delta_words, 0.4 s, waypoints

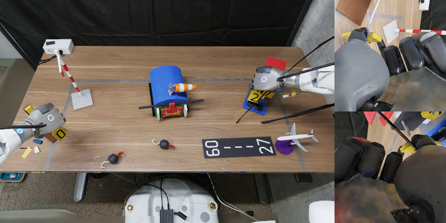R 390 719 579, 35 65 67, 88 1 -48, 18, tips -77 -149 222, -76 -176 223, -38 -138 130, -17 -140 127, 0 -150 119. L -430 717 391, -57 72 39, 54 -4 84, 19, tips -54 156 217, -55 186 219, -22 148 125, -2 150 121, 15 159 110. Camera 869, 0 85 53, 100 0 0

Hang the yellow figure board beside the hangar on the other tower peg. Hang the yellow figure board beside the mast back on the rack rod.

R right 2 up 3 away 5 tipaway 0 close 18l500500500 L right 0 tipaway 0 close 19m500500500
